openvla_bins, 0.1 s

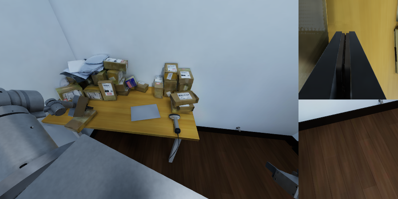R 582 313 446, 34 2 94, 90 27 -33, 78. L -486 68 847, 18 17 97, 22 -97 12, 0. Base. Head 24 40. Camera 645, 0 -76 -65

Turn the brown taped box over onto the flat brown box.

128 128 128 128 128 128 255 130 115 120 130 129 128 0 128 128 128 128 128
